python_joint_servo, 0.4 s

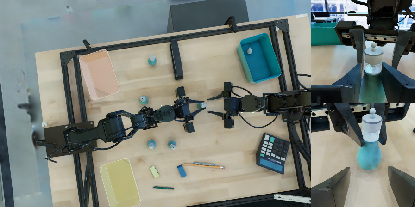R joints -6 103 15 60 1 0, 50 -106 34, 14 86 -49, 99 -16 1, 46. L joints 8 134 49 79 2 2, 56 -62 58, 8 -99 -11, -100 -8 -2, 22. Camera 34 131 1009, 6 -1 -100, -15 -99 0
right.servo_j([-0.106, 1.804, 0.259, 1.044, 0.024, 0.002])
right.gripper.move(0.046)
left.servo_j([0.139, 2.336, 0.853, 1.380, 0.039, 0.033])
left.gripper.move(0.022)

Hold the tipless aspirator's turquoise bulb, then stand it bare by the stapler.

right.servo_j([-0.107, 1.878, 0.295, 1.100, 0.022, 0.005])
left.gripper.move(0.006)
